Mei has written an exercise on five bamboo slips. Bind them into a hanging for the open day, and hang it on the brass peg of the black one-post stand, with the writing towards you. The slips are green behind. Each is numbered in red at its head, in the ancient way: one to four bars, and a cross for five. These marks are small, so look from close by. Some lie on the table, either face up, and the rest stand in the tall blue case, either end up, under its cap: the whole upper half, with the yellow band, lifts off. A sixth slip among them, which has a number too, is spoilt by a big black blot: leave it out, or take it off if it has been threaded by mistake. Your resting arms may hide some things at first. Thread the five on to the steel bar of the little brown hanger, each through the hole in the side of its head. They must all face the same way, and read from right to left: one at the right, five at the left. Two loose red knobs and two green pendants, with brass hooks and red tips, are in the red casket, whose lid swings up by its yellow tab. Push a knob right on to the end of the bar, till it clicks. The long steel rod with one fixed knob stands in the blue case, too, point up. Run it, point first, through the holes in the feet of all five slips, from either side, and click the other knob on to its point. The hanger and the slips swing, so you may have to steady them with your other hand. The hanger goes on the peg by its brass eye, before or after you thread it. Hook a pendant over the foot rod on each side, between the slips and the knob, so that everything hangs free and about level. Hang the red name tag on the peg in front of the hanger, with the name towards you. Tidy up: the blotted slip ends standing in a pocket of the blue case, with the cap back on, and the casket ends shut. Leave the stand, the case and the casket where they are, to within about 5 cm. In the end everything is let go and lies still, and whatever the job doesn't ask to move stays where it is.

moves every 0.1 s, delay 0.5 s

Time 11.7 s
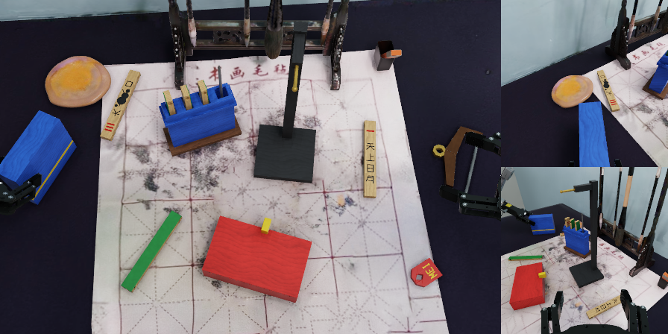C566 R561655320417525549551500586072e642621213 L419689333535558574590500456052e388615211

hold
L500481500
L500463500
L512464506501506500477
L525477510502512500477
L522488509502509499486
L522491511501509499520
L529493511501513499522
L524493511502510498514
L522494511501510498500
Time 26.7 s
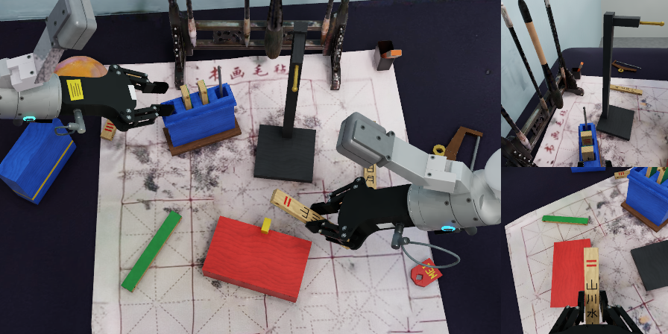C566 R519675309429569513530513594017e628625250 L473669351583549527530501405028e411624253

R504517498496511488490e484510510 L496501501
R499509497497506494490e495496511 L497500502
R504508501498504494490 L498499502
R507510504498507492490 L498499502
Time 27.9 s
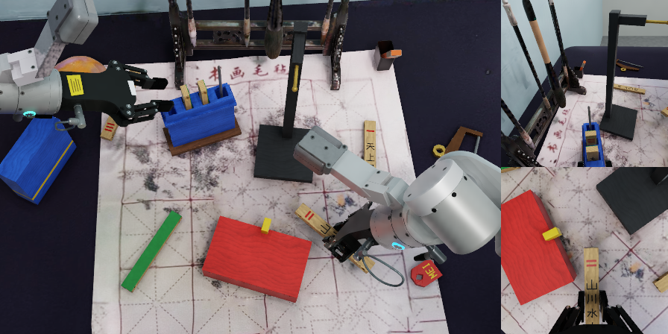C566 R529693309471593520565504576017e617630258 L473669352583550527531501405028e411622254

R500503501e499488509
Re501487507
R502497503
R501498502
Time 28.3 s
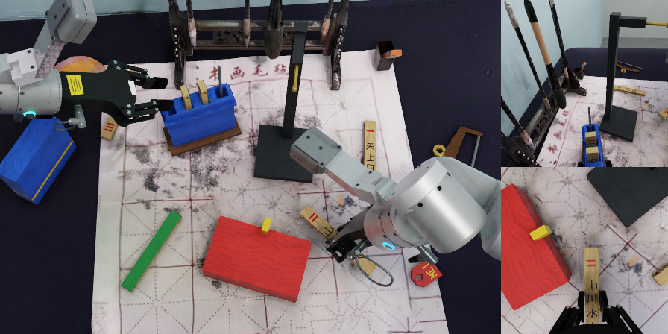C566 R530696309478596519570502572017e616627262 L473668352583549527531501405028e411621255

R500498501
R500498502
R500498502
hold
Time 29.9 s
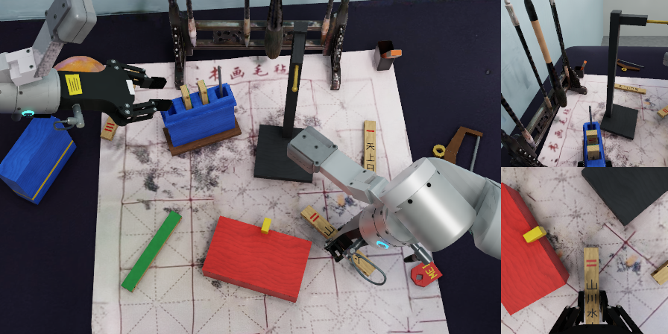C566 R531697310481596519571500570017e615624264 L472669352582550527531501405028e411620255

R501506502
R500505500
R499503499e500493504
R499502498e501492503
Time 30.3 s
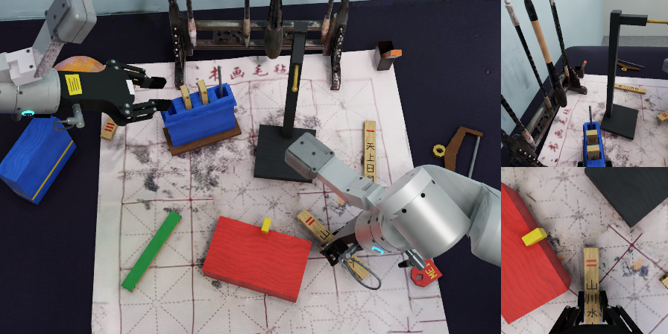C566 R530700309480596520571501570017e615623265 L472669352582550527531501405028e411620255

R500501499500500500514
R500501499500500500512
R500501499500500500510
hold
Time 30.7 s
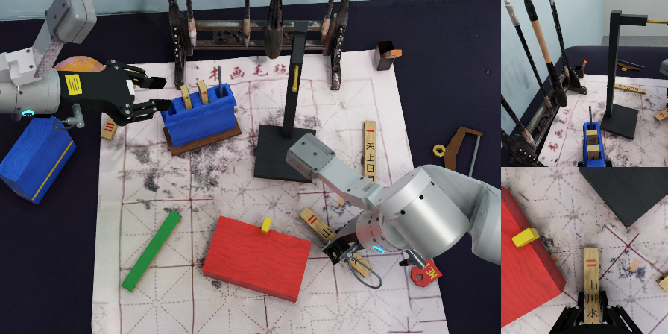C566 R530702310480596520571500570017e615621266 L472669352582550527531501405028e411620255

hold
hold
hold
hold
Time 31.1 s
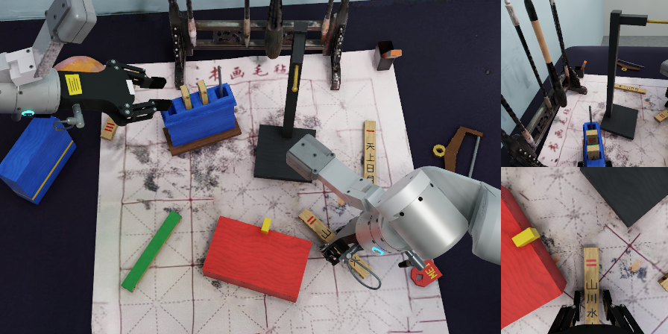C566 R530702310480596520571500570027e615620267 L472669352582550527531501405028e411620255

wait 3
L507504502
L512507504
L515508503500500500500
L511507502
L509506500500499501500
L508505500
L508506499
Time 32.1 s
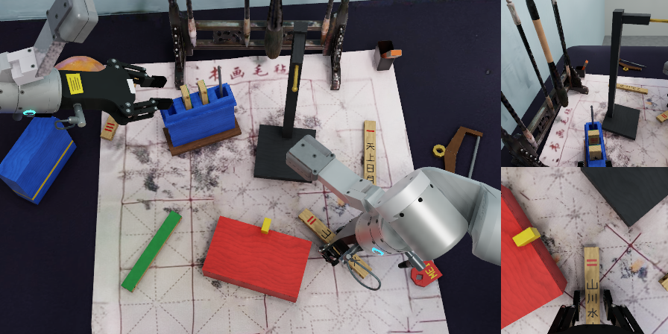C566 R530702310480596520571500570028e615620267 L473669353582550528531502405028e411620255

L507506500
L509506500
L506504500
L504503499
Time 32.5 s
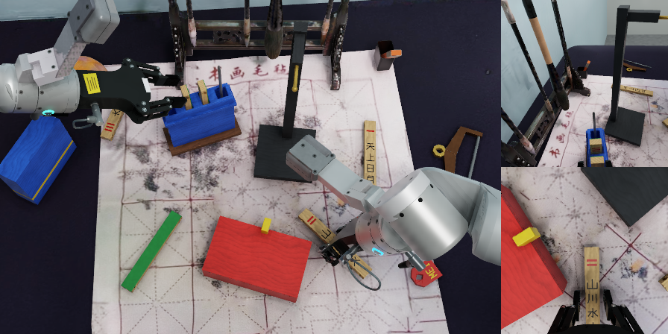C566 R530702310480596520571500570028e615620267 L477671355581550530533503406028e413621256

L502502499
L502502499500500500472
L502502499500500500472
L502501499499501499483
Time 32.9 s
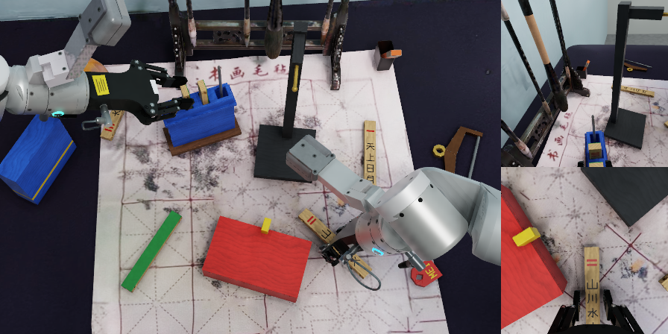C566 R530702310480596520571500570028e615620267 L479673355581550530533502406028e414622257

L501501499499501499483
L501501499500500500483
L502501499
hold
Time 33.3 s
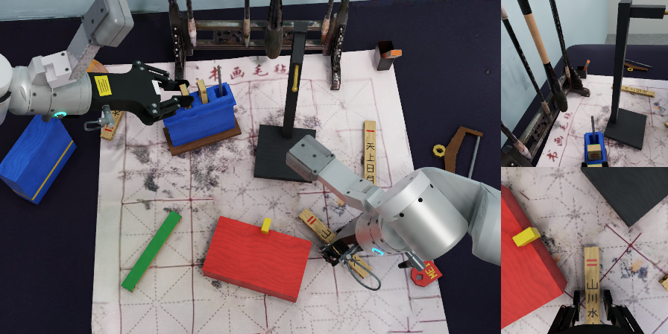C566 R530702310480596520571500570028e615620267 L480673355581550530533503406018e415622257

hold
hold
hold
R502480497501499501500 L500484499
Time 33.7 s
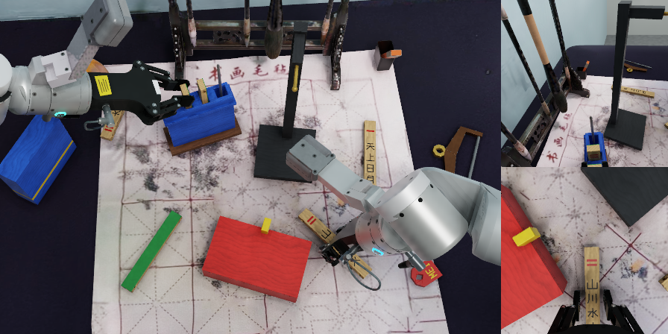C566 R530702310480596520571500570028e615620267 L480673355582550530533502406018e415622257

R505460493502498501500 L500467499
R500454498506492504500 L500451501
R494459501510487507500 L500447502
R494464500511486508500e520476490 L499446502
R494465500510486507500e519473490 L499446502
R496465502511486506500 L500467499506506503490
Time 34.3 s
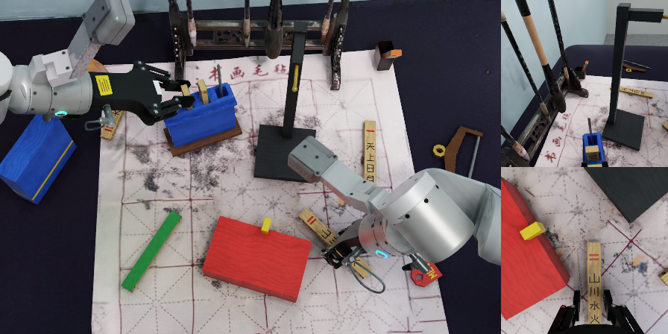C566 R531698308480596520571500571028e617618266 L480670355581551529533501406018e414621257

R493465501511486507500 L501487497511511506490
R494466499510486507500 L501499496512512508490
R494465500510486508500 L502498495512513507490
R494466501510486507500 L502498495512513507490
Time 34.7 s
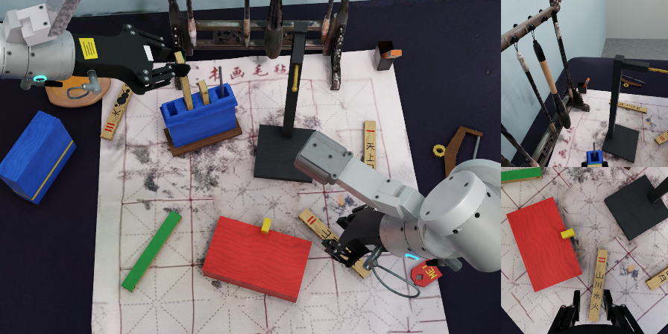C566 R528682307465590527556497583028e625610262 L480651355581550529533501406018e410615256

R495466501510487507500 L502498496512512507490
R494466500511486507500 L502498495512513507490
R494466500511486507500 L502498495513513508490e501486504
R494466500510487507500 L502498496513512508490e500485503
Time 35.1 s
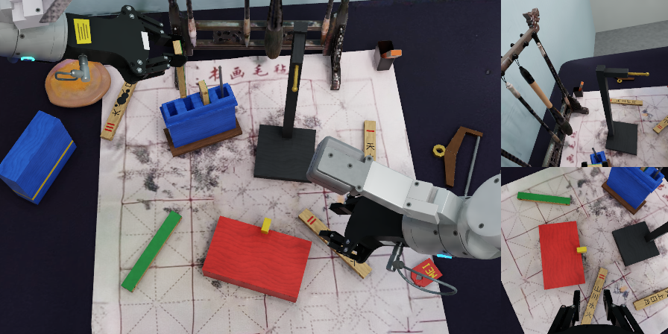C566 R524668306449581530538490592028e631603257 L480646353581554524517517403018e410611258

R494466501510487507500 L500498495512513508490
R497480503506493504500 L500498495512513507490
R501494504 L501498495512513507490
R501498502 L502498493512513507490
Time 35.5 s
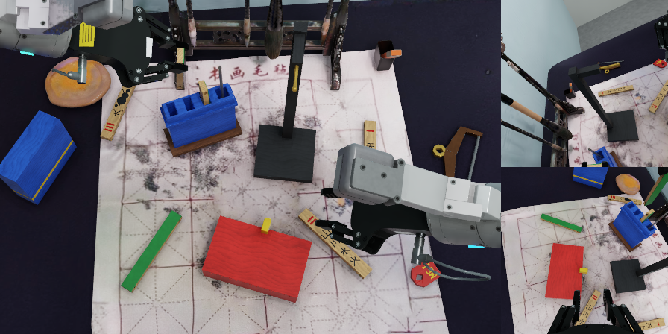C566 R520654305434569528519479596028e636599251 L481646350578559519496535406018e411608259

R501498501 L502498492512514506490
R501499502 L501498492512514506490e498486500
R500499501 L500499492512513506490e497484499
L499499491512514507490
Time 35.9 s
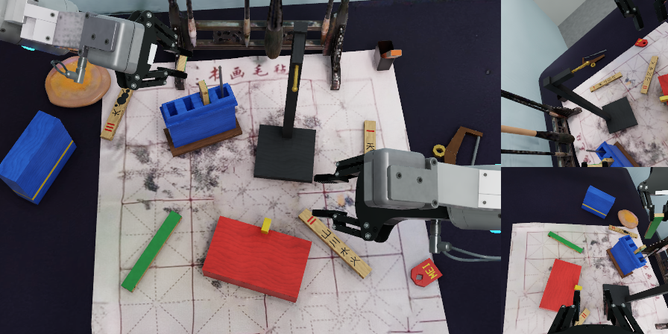C566 R518644305425561524507471595028e637597248 L481646348574565515474549417018e411604260

L498500491512514506490
L500498491511514505490
L499499490511514505490
L500498491511514505490
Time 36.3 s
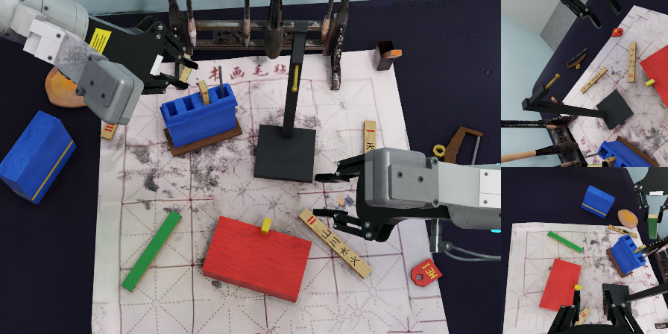C566 R518644305425561524507471595028e638597248 L483647345571570512453559434018e411601260

L499498491509512504490e497491498
L500497493507509502490e497491498
L498499494506508503490
L498499494506508503490
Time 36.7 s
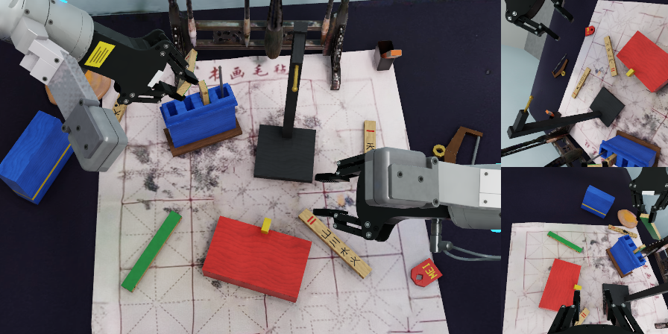C566 R518644305425561524507470595028e638597248 L482647340566574510436563456018e410598260

L499498493506509503490
L499498495505507502490
L500497498503503500490
L500498500
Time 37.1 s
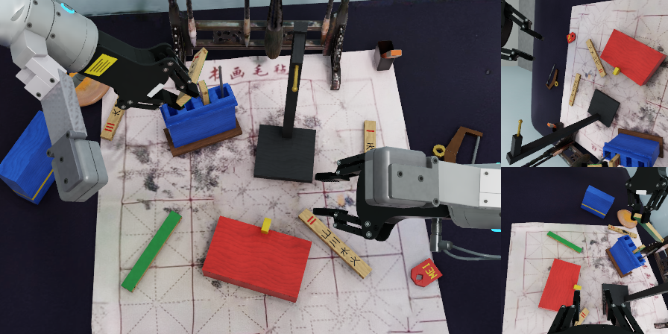C566 R518644305425561525507470595028e638597248 L483648337563577509427563475018e409596259

hold
hold
hold
hold
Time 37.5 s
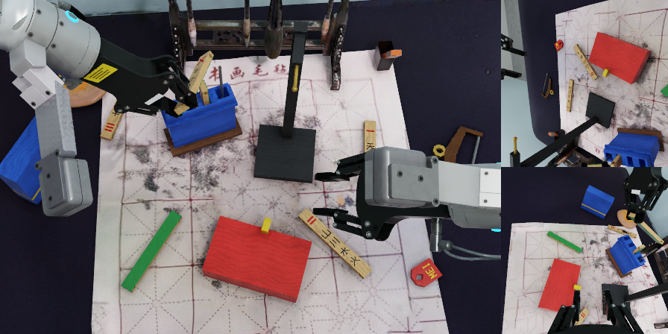C566 R518644305425561525507470595028e638597248 L482648334561579508422562487018e408596258

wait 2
L499500495504507502490
R501500500 L498500489509513504490
R501500501 L500500486510515504490
R500500500 L500500486509515504490
L501500486509516504490
L501501486510516504490
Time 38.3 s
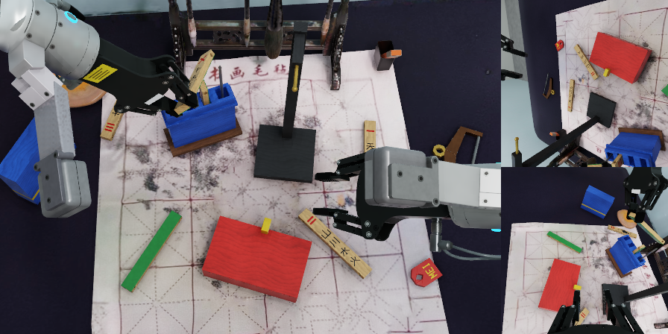C566 R518644305425561525507470595028e638597248 L482648334561579508422561490018e408596258

L499500486510516504490
L495500486510516506490
L495500487510516506490
L499500486509516505490
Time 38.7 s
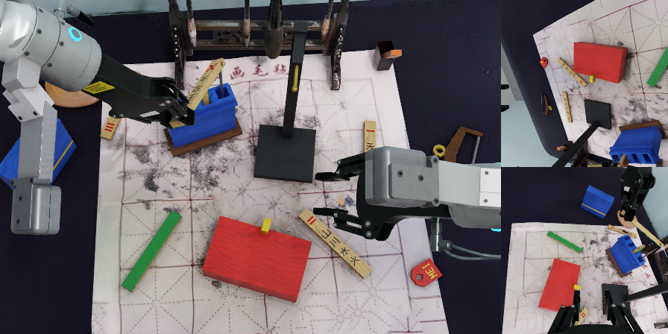C566 R518644305425561525507470595028e638597248 L482648329557582506418555516018e406596256

L499500486509515505490
L499500486509516504490
L500499487509516503490
L501500486509516504490e497484493
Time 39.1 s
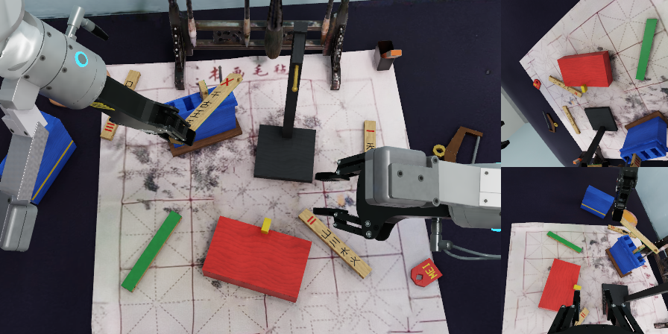C566 R518644305425561525507470595028e638597248 L481649324553585505422546543018e405587254

L501501486509516504490e499477492
L497500487509516505490
L498500487509516505490
L500500488509516504490
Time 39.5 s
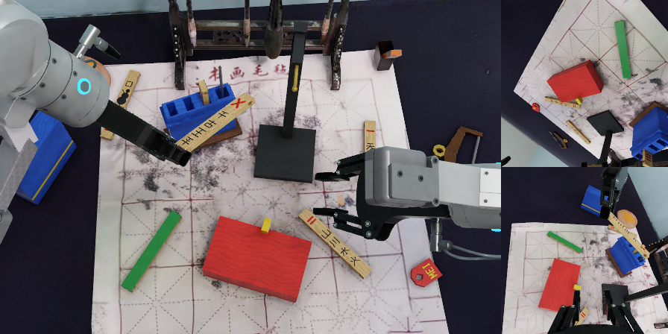C566 R518644305425561525507470595028e638597248 L480649319547588506432532566018e403584252

L501500488509516504490e500483493
L501500488509516505490e501482493
L502500489510516506490
L506500489510516506490
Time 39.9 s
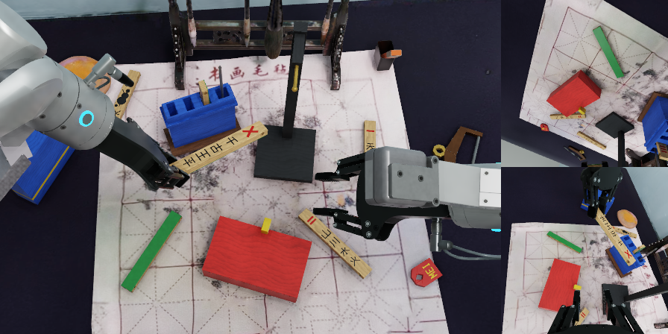C566 R518644305425561525507470595028e638597248 L480650313543590507448518583018e402579249

L509499490510516506490
L512499491510515506490
L520498494510514508490
L526498498511513509490
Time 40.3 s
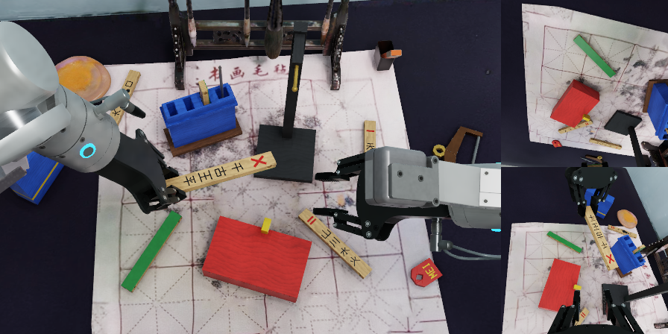C566 R518644305425561525507470595028e638597248 L480650309538592510468503595018e402574247

L518498499507508505490
L515498500504504503490
L516498504504503504490
L518498502504503504490
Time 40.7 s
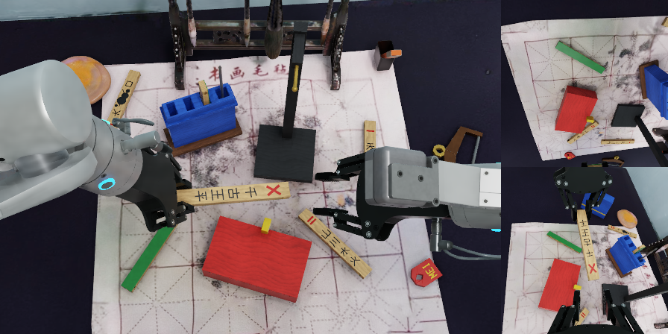C566 R518644305425561525507470595028e638597248 L484650306531594516490487599018e404570247

L514499502503502503490
L512500501502502502490
L510500502502502502490
L508499502502502502490e511491503
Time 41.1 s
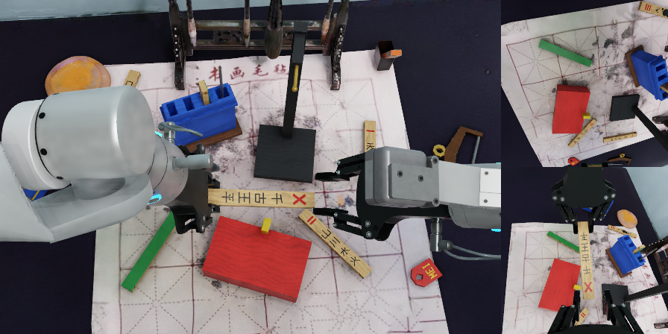C566 R518644305425561525507470595028e638597248 L491649307525594522501477597018e409567251

L508499502e511490502
L507499502502501502490
L507499502503501502490
L504499501
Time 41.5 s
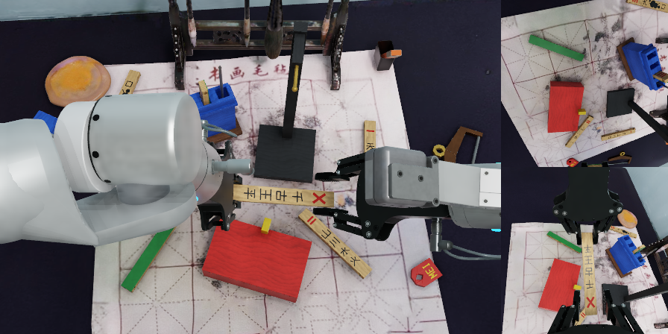C566 R518644305425561525507470595028e638597248 L497649308522594525505473596018e415565255

L502500500
hold
hold
R494505503500499501500
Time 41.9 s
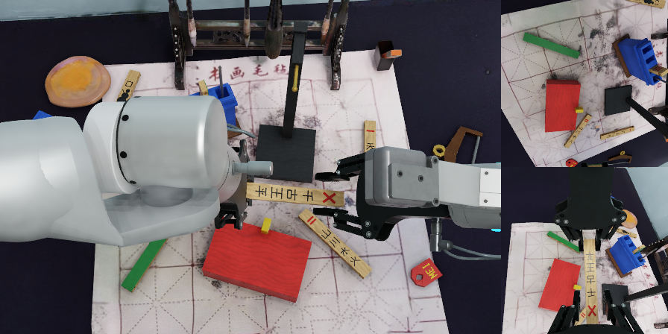C566 R518644305425561525507470595028e638597248 L499649308520594527507471595018e419562257

R490509505
R489511504500499501500
R490509503
R494507502
R495506502
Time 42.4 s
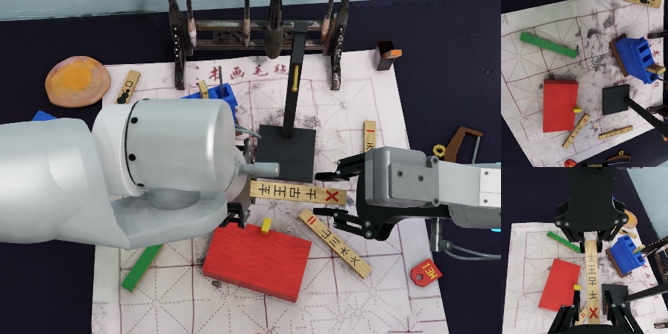C566 R518644306424561525507470595028e637597249 L500648309520594528508470595018e419562257

R494506502
R494506502
R494506502
R495505502
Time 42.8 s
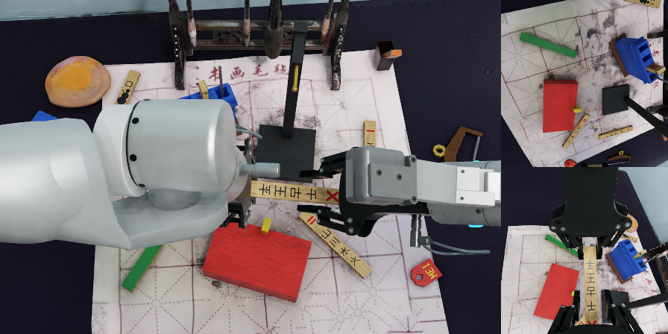C566 R514647307423559524506470595028e635598252 L500648309520594528508470595018e420562257

R497503500
R499502500
R500502500500499500471
R500502500500499500471
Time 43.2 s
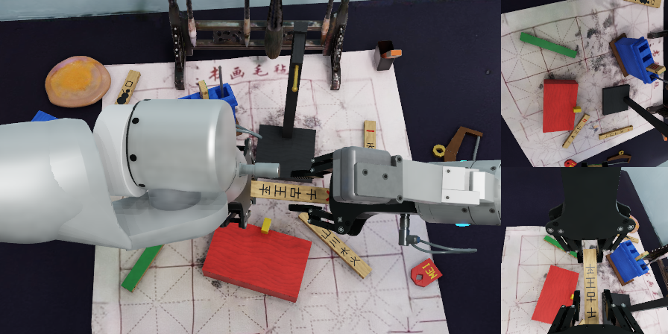C566 R512648308423559524506470595028e633599254 L500648309520594528508470595018e420562257

R500501500500500500483
R500501500500500500483
R501501501500500500483
R501501501
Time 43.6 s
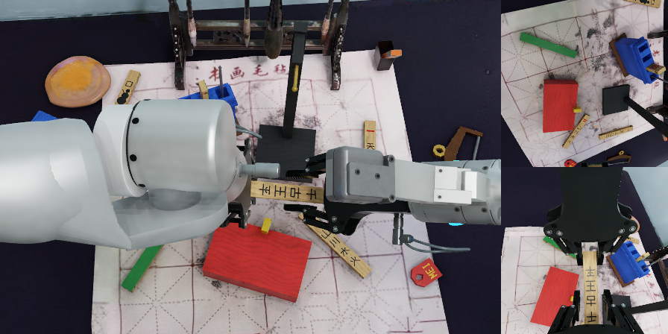C566 R511649308423559524506470595023e633600255 L500648309520594528508470595018e420562257

R500501500
hold
hold
L500500499500500500514
L500500500500500500511
L500500500500500500509
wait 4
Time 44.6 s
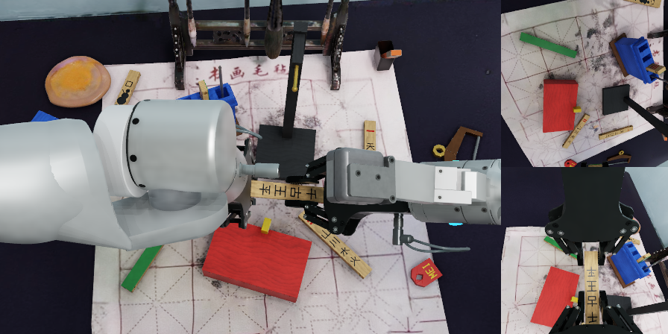C566 R511649308423559523505470595017e633600255 L500648309520594528508470595023e419562257

hold
L496486496
L492472491499499500500
L493473494
R509512503497504498490 L491493498500494500500
R518525505494507496490 L487511497498490500500e497499497
R522531506492508495490 L486518495496489500500e498500498
R513518504495505497490 L490510498498494501500
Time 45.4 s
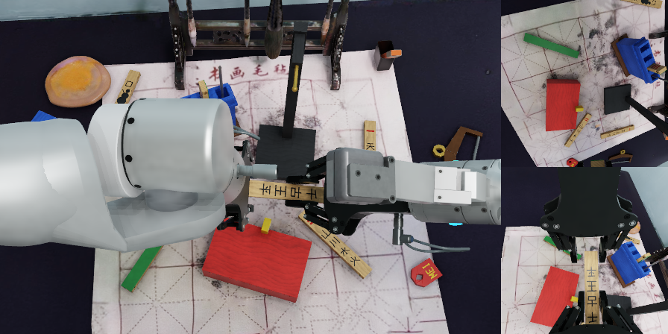C566 R511650308423559523506470595017e633600255 L499646307519594527508471595028e419561256

R513517504496505498490 L490511498498494500500
R519524505494507496490 L487516498497490500500
R523531506492508495490 L485520496495489500500e500500500
R513518504496505497490 L492512497497494500500e506490497
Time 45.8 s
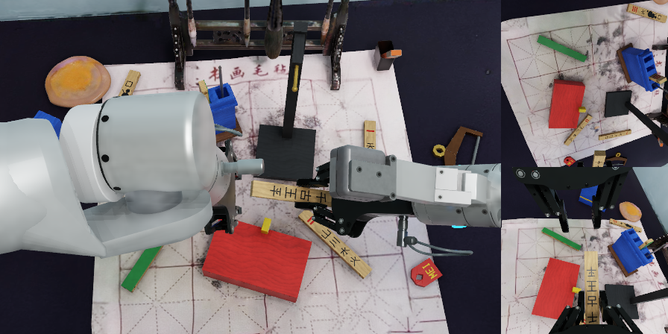C566 R515656310427563525510474596017e633600255 L495644305517595527498473596028e417559253

R514519504496505497490 L490511500499494501500
R518524504494507496490 L488516498498491501500
R522530506492508495490 L485521495496489501500e502500501
R512518503495504497490 L491513497497493500500e506492499
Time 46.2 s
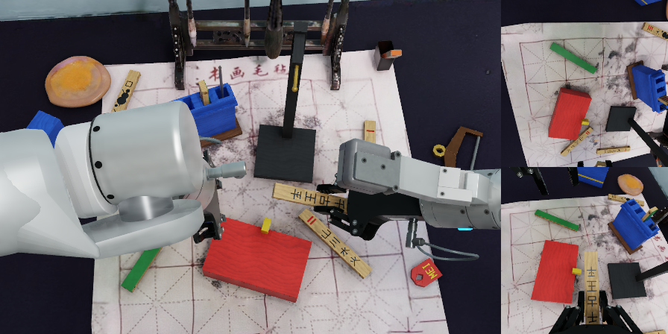C566 R522665312432569526517481597017e634602254 L491650304514596525486477596028e415561253

R512518503496505497490 L490511500498494501500
R517524504494507496490 L488515499497491501500
R522530505492508495490 L486520497496489500500
R512518503495504497490e498509500 L490512498498493500500
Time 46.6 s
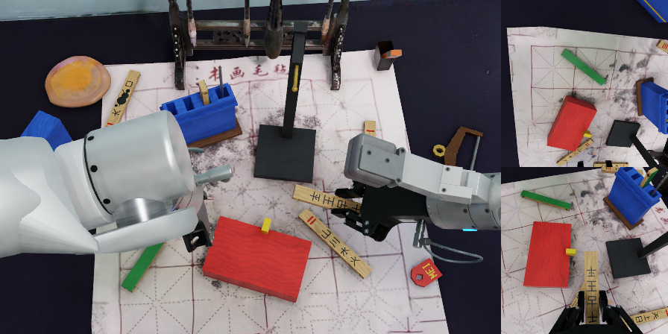C566 R529674314439575526525487596017e634603253 L486656303511597523474481595028e416560253

R512518503496504497490e498510500 L490512498497493500500e501501501
R516524504494507497490 L488517497496490500500e501503502
R521530505493508495490 L485519499497489501500
R512518503496505497490 L492512498498494500500
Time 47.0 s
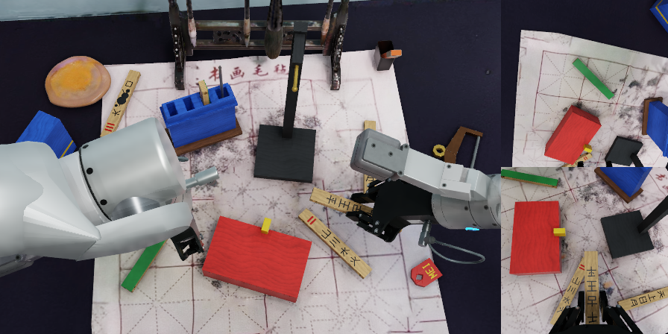C566 R535684316445580525533493594017e633605254 L482662302508598520463485592028e417560254

R503506500 L488516497497491500500
L482525497495485500500
L478531496494483501500
L478531496495483501500e488527504
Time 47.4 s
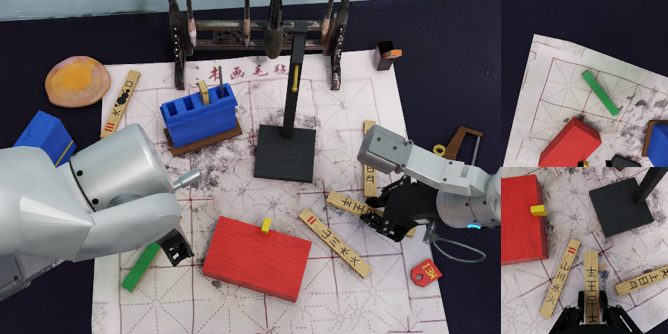C566 R542693318452584523541498591017e632608255 L478668301505599516451488587028e416562255

L480528495495485500500e485529502
L485524494494487499500
L488518497496490500500
L492511499498494500500e492515499
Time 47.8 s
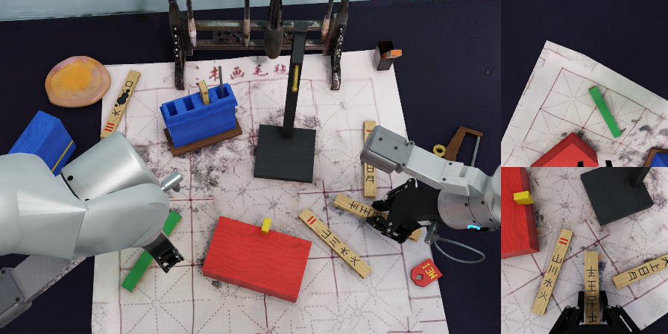C566 R544696319454586523543499590017e631609255 L472676300503599511437493578028e415566256

L494509499499495500500e490517498
L495510498498494499500
L494509498498495500500
L494507499499495500500
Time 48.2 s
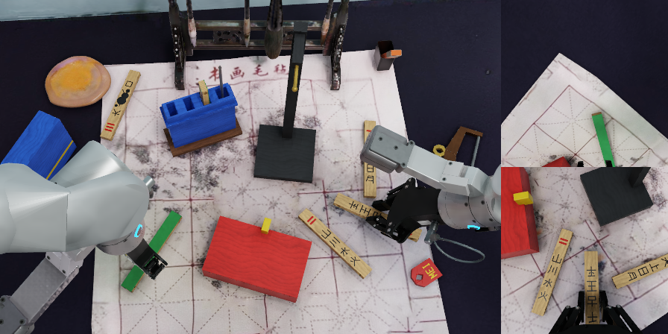C566 R544696319454586523543499590017e631609255 L465686298501600505423498564028e412574257

L495507499499496500500e494511498
L495507499499496500500e493513498
L497507498498496499500
L496506499498496500500
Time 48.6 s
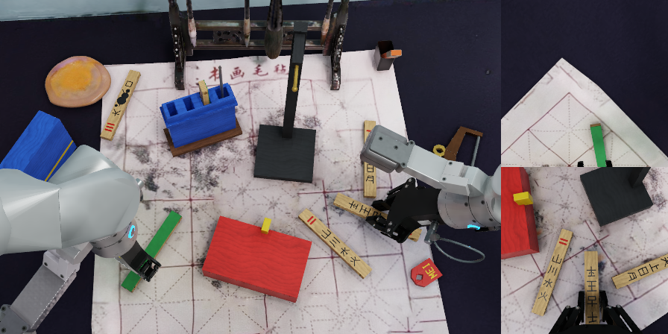C566 R544696319454586523543499590017e631609255 L462690297500600502418499558028e409579257

L497503499
L499502500
Le497504498
Le497504498
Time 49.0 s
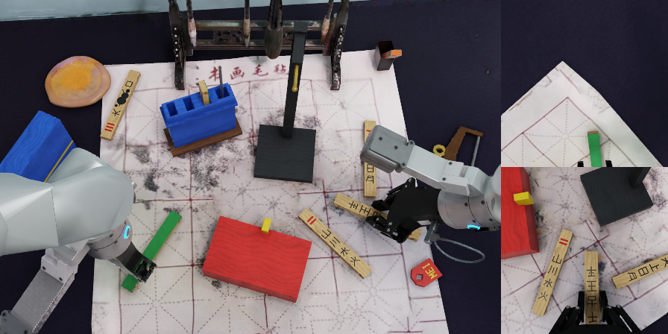C566 R544696319454586523543499590017e631609255 L460693297500600501415499553028e408582256

hold
hold
hold
R499504500
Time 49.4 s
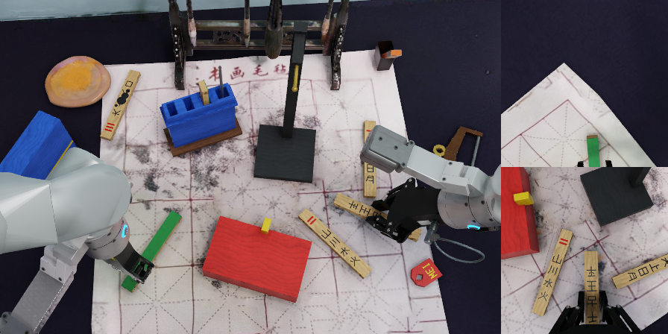C566 R544696319454586523543499590017e631609255 L459694297500600500414500551028e408583257

R499508501
R499509500500499501490
R500509500
R500508500
R499507500
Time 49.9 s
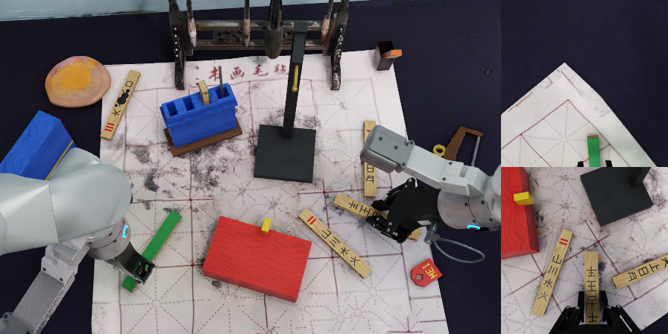C566 R544696319454586523543499590017e631609255 L459694297500600500414500551028e407584256

R499508500
R500506500
R501503499
hold
